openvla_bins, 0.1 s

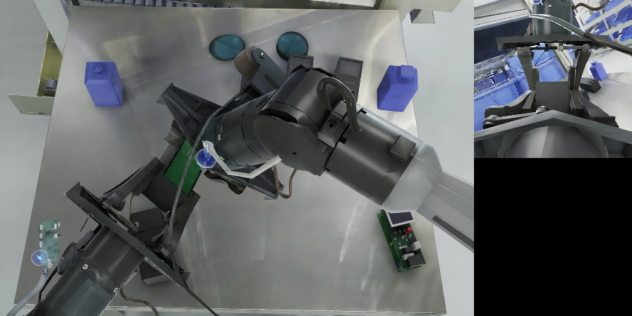R -48 -6 579, -45 12 88, -71 -65 -27, 47. L -77 31 562, 57 -75 34, 70 66 29, 40. Camera 712, 2 -41 -91

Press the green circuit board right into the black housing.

131 127 126 126 129 128 143 128 128 128 128 128 128 0
